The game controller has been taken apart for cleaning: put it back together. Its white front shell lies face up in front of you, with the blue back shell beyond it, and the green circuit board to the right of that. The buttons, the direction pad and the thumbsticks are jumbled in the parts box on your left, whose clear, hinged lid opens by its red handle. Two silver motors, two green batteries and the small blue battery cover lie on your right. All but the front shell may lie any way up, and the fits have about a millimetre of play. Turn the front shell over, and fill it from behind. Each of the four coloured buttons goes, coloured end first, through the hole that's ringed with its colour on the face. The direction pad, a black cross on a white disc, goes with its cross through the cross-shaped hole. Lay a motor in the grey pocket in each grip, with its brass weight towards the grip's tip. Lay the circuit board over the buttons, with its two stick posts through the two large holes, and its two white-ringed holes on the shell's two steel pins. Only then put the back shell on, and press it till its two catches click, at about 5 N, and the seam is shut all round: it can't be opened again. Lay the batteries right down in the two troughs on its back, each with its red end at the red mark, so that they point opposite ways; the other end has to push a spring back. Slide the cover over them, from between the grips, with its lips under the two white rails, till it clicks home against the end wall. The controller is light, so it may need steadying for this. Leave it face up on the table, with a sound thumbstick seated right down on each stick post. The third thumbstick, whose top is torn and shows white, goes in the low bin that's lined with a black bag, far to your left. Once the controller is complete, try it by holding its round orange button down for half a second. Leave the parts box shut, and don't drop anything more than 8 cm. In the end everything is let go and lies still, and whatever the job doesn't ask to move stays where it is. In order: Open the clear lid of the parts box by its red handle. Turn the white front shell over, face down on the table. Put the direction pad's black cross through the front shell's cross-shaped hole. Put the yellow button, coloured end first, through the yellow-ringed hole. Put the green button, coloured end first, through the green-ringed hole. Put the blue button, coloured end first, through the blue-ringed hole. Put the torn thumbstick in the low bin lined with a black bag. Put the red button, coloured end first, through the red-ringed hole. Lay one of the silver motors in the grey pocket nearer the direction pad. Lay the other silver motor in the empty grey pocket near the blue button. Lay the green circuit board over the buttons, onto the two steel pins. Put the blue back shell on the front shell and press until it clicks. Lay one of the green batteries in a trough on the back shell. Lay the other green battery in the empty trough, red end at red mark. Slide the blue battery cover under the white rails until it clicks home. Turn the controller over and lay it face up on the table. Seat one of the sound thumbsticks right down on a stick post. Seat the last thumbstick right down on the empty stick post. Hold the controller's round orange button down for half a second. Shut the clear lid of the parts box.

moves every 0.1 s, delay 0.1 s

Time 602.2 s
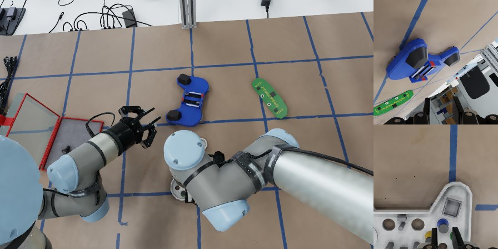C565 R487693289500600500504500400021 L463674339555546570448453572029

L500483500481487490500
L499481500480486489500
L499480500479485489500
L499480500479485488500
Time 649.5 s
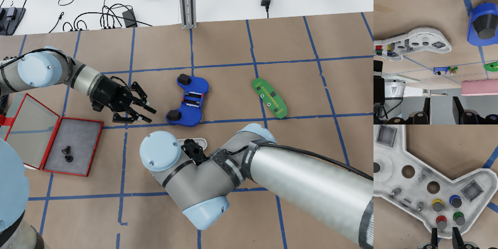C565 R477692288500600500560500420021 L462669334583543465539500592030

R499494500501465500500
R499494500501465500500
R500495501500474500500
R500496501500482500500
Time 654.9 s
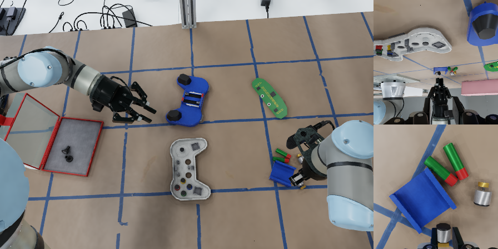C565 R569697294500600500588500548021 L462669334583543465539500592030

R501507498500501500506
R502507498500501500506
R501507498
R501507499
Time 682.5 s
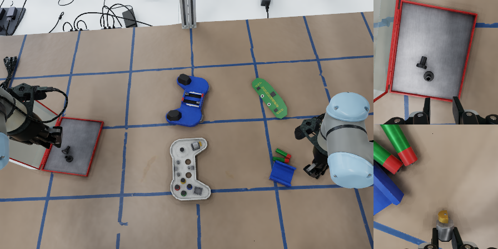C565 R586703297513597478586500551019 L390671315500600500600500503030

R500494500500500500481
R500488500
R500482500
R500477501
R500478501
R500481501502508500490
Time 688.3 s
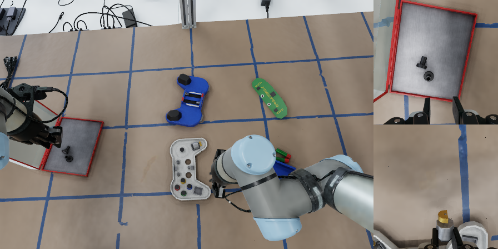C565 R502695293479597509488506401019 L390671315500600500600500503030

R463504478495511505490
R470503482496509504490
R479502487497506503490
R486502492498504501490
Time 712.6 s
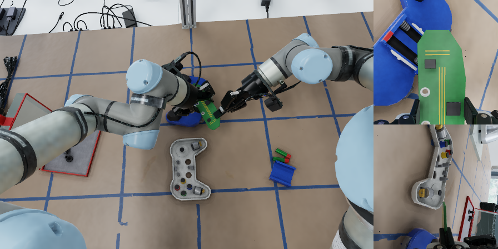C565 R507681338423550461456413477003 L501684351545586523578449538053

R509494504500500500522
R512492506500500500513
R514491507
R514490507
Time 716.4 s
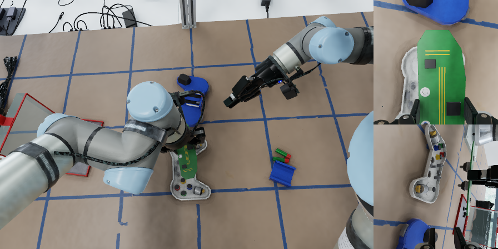C565 R516671343423550461456413477025 L486677311515599506597484517053

hold
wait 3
L498521494499504504490
L492557480496512512490
L488576473495516517490
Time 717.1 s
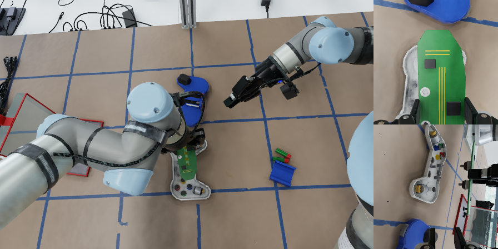C565 R516671343423550461456413477025 L485678310514599505598486516053

L489567475495515515490
L492548482496511511490
L495528489498506506490
L498514494499503503490
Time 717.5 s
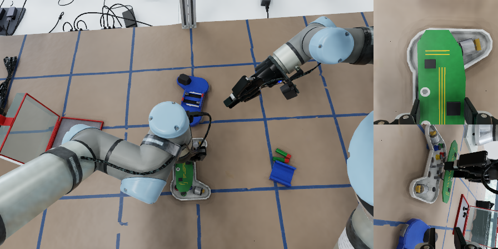C565 R516671343423550461456413477025 L483693305502600501600498505053

L499507497
L499504499
L500502500
hold
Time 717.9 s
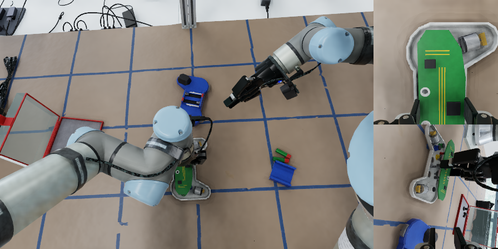C565 R516671343423550461456413477025 L482696304500600500600500503053

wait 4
L500501501
L500503501
L500504501
L500506501
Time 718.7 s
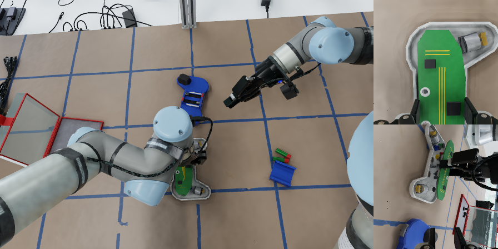C565 R516671343423550461456413477025 L483696304500600500600500503053

L499506500
L499507500
L499506499
L499506499
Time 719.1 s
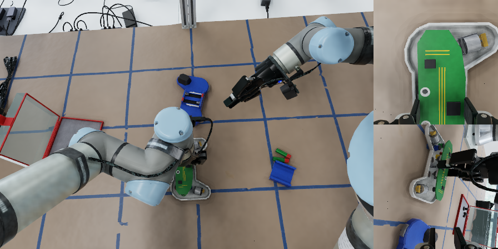C565 R516671343423550461456413477025 L483697304500600500600500503053

L499506499
L499506499
L499506499
L499504499
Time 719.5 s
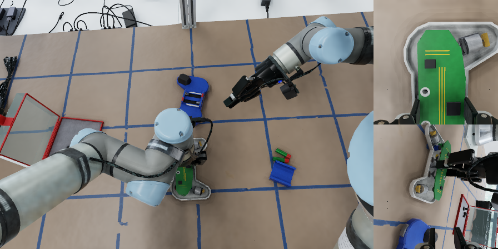C565 R516671343423550461456413477025 L483698304500600500600500503053

L499504499
L499504499
L499505500
L499505500
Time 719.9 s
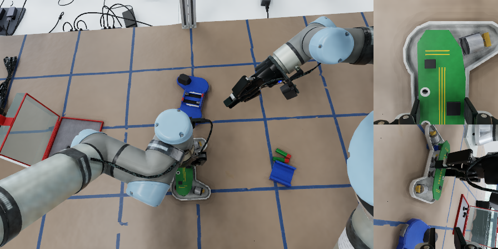C565 R516671343423550461456413477025 L483699304500600500600500503053

L499505500
L499504500
L499503499
L499502499
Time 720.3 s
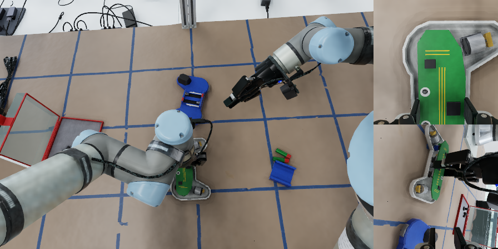C565 R516671343423550461456413477025 L483700304500600500600500503053

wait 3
L500502500
L500502500
L500502500
hold
hold
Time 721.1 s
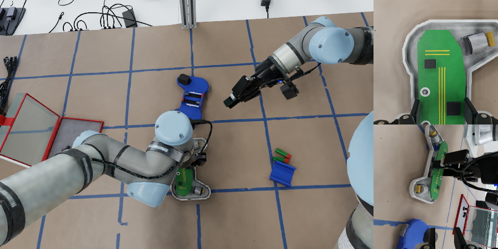C565 R516671343423550461456413477025 L483701304500600500600500503053

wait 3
R501502498501499499500
R504508492504496497500
R510517483508493493500
R517526474513489489500
R525536466519485484500
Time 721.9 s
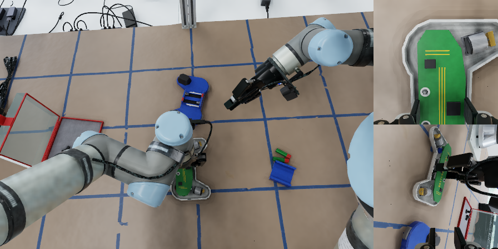C565 R517673341425553460454415474025 L482701304500600500600500503053

R533544461523481479500
R542549459527479475500
R550550461530478471500
R557548464531479469500
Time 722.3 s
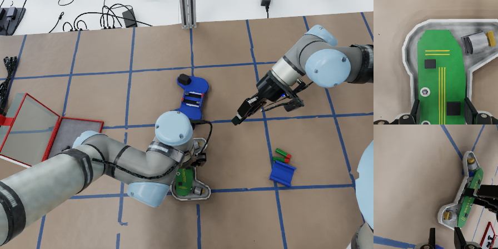C565 R524683332441571461447430452025 L482701304500600500600500503053

R562542469532480467500
R564534473532482466500
R564525478530484467500
R561516482528487469500
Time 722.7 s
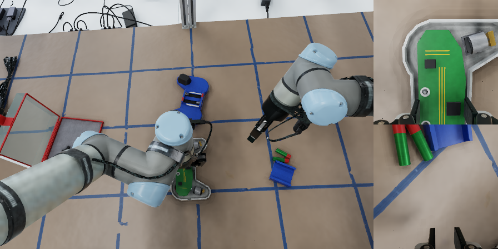C565 R538694324468591475443460428025 L482701304500600500600500503053

R555508485525490472500
R545503488520493477500
R534499491515495483500
R522498494510497489500
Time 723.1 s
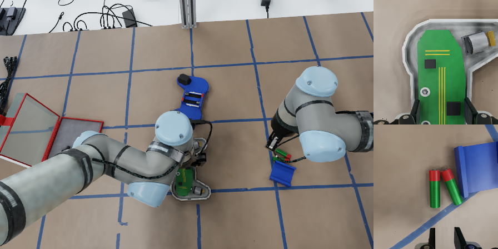C565 R552698320492599493445490417025 L482701304500600500600500503053

R513498497506498494500
R507498499503499497500
R503499500
hold
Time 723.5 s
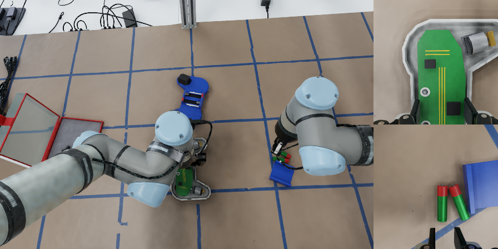C565 R556697319499600500446499416025 L482701304500600500600500503053

hold
hold
hold
L500500500500500500514
L500500500500500500512
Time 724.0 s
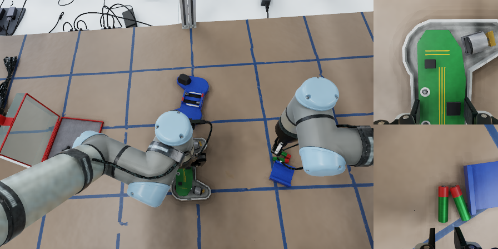C565 R556697319500600500446500416025 L482701304500600500600500503053

L500494500500500500512
L500488500500500500512
L500482500500500500510
L500479500
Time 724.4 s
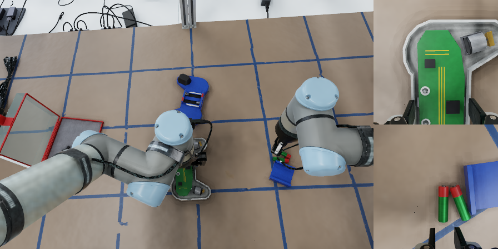C565 R556697319500600500446500416025 L482700304500600500600500503065

L500480500
L500485500
L500490500
L500495500
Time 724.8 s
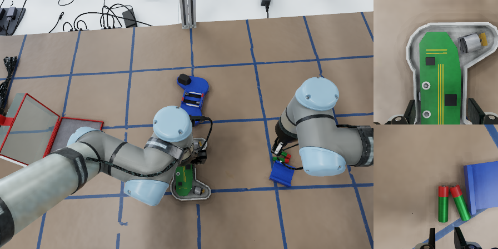C565 R556697319500600500446500416025 L482695304500600500600500503064

L500497500
hold
hold
hold
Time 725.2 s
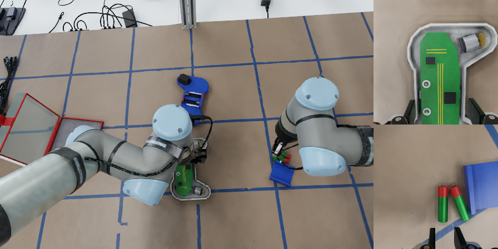C565 R556697319500600500446500416025 L482694304500600500600500503064

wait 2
L505500520503502499500
L515497569512508497500
L525493630523516495500
L522493620521515495500
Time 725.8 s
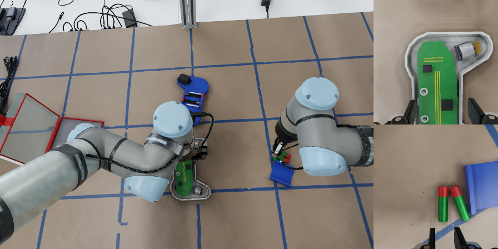C565 R556697319500600500446500416025 L484694310502600503600498501064

L524490655529519496500
L516492617522514498500
L514490630526516499500
L509491613523514500500
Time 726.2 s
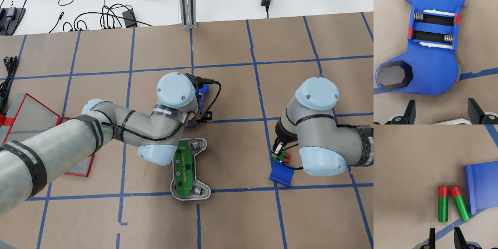C565 R556697319500600500446500416025 L489691343507597524599496486064

L505494585517510501500
L502497555511507501500
L501499530506504501500
L500500514503502500500
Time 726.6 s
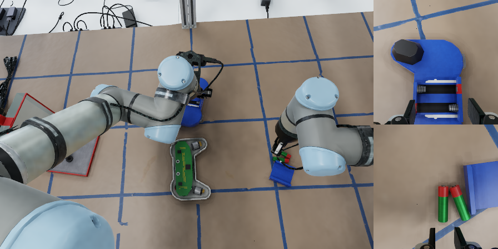C565 R556697319500600500446500416025 L491689365510592538597499477064

L500501507
L500501503
hold
hold
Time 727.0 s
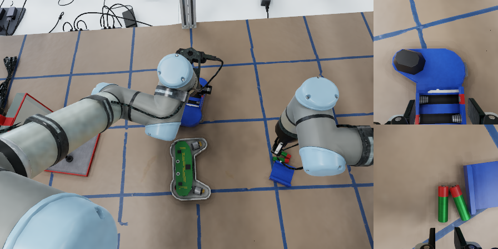C565 R556697319500600500446500416025 L491689368510591539597500476064

hold
hold
hold
L500506500500500500523
L500511501500500500523
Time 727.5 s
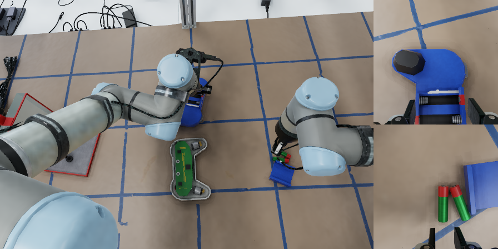C565 R556697319500600500446500416025 L491689368510591539597500475064

L500516502500500500523
L500518503500500500523
L500519503500500500510
L500518503
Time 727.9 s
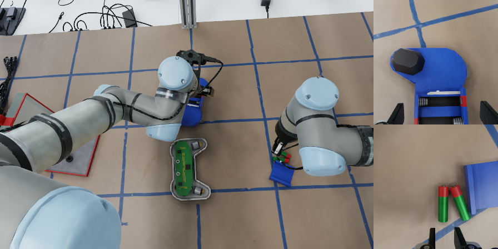C565 R556697319500600500446500416025 L491692368511591539597499475087

L500516503
L500514503
L501512503
L501511503
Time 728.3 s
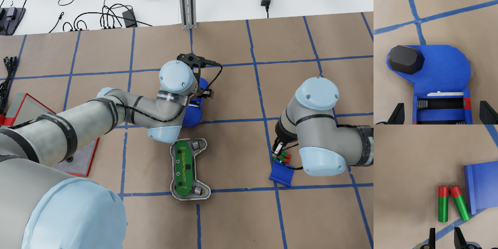C565 R556697319500600500446500416025 L491697369510591539597499475087

L501508503
L501508502
L500507502
L500507502
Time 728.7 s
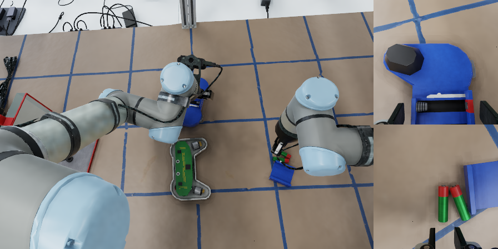C565 R556697319500600500446500416025 L491699369510591539597499475087

L500506502
L500506502
L500505502
L500505502
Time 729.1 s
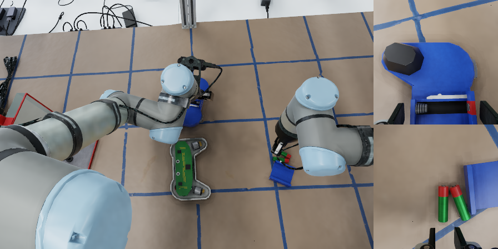C565 R556697319500600500446500416025 L491701370510591539597499475087

L501504502
L501504501
L501504501
L500504501
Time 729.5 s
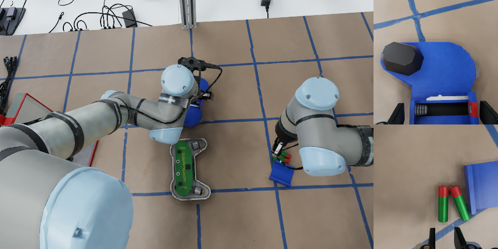C565 R556697319500600500446500416025 L491702370510591539597499475087

L500504501
L500504501
L500504501
L501504502
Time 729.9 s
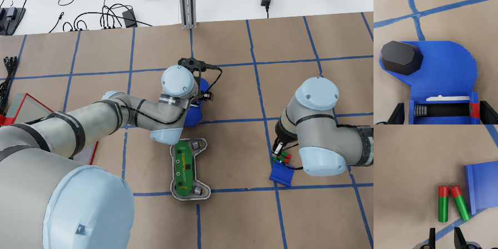C565 R556697319500600500446500416025 L492703370510591539597499475087

L501503502
L501503502
L500502501
hold
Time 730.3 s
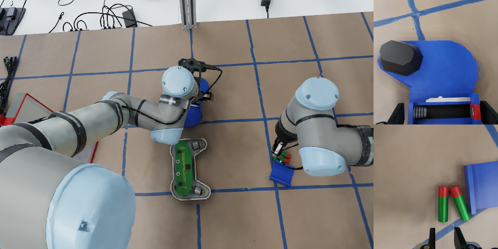C565 R556697319500600500446500416025 L492704370510591539597499475087

hold
hold
hold
L500500500500500500460
L500500500500500500460
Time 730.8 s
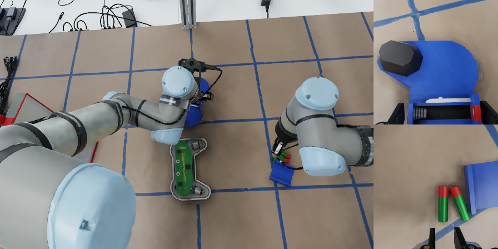C565 R556697319500600500446500416025 L492704370511591539597499475087

L500500500499500500460
hold
L500500500499500500460
L500500500500500500460
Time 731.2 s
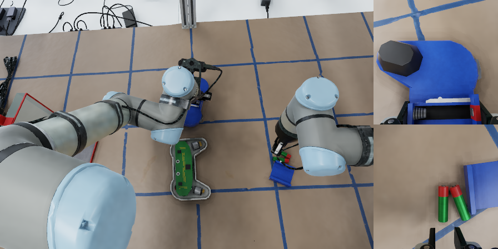C565 R556697319500600500446500416025 L492704370511591539597499475074

L500500500500500500460
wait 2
L500494500
L500488500
L500482500
L500476500
L500475501
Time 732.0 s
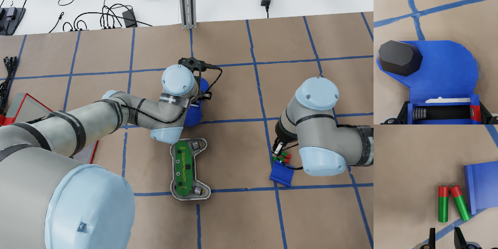C565 R556697319500600500446500416025 L492703370510592539597499475074

L501480501500507501490
L501485501499515502490
L501489501498523503490
L501491501498528504490
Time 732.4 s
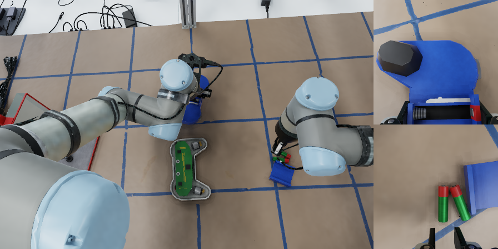C565 R556697319500600500446500416025 L492699370512592538596500471074

L501493501498530504490
L501493501498531504490
L501494500498532504490
L501494500498532504490
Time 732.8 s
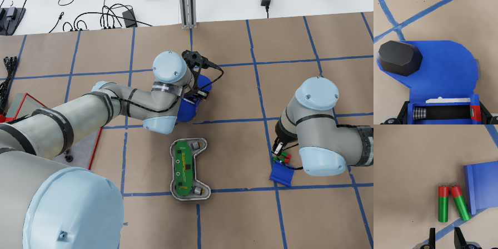C565 R556697319500600500446500416025 L492698370517593532586502448074

L501494500497532504490
L501494500497532504490
L501494501497532503490
L501494500497532503490
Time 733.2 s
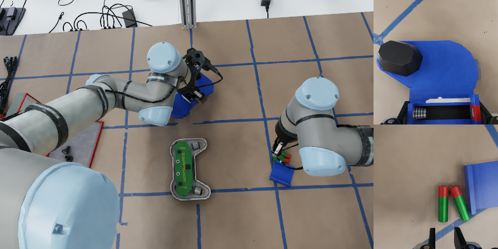C565 R556697319500600500446500416025 L492697370521595524569503427074

L501495500497532503490
L500497500497532504490
L500497500497532504490
L500497500497532504490
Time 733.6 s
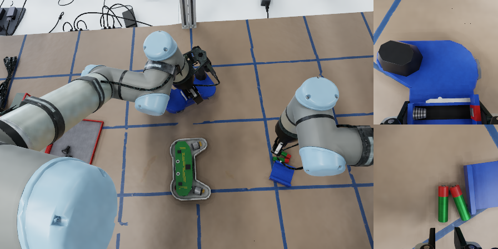C565 R556697319500600500446500416025 L492696370524596515547503412074

L500497499497532504490
L500497499497532504490
L500497499497532504490
L500497499497532504490
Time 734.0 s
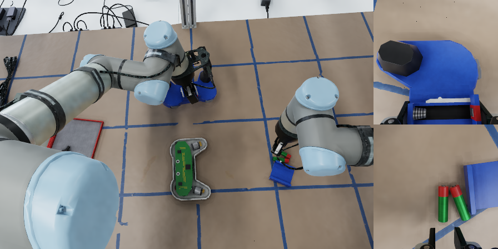C565 R556697319500600500446500416025 L492695369523597507521501402074

L500497500497532504490
L500497500497532504490
L500497500497533504490
L501497499497533504490
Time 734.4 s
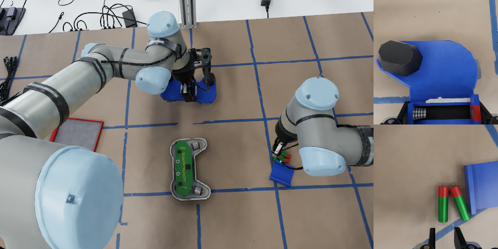C565 R556697319500600500446500416025 L492695369520598498495499400074

L501497499497533504490
L501497499497532504490
L501497499497532504490
L501497499497532504490
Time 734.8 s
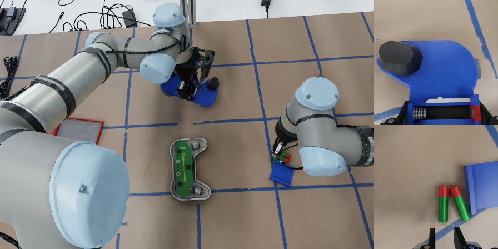C565 R556697319500600500446500416025 L492694369516598491468496405074

L500497499497532504490
L500497499497533504490
L500498499498525503490
L501498499498517502490
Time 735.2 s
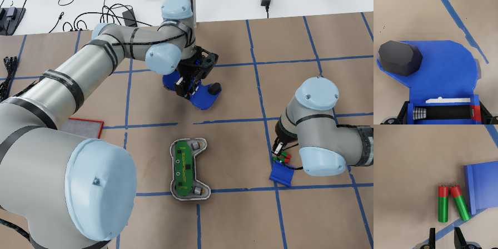C565 R556697319500600500446500416025 L491694369509598485444492417074

L501499499499510501490
L501499500500505501490
hold
hold
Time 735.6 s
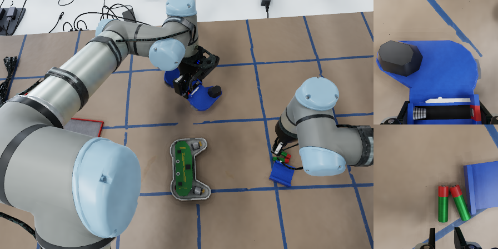C565 R556697319500600500446500416025 L491694369506598483436491424074

hold
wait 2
L501500495499501500490
L502500482498507499490
L502500463496515497490
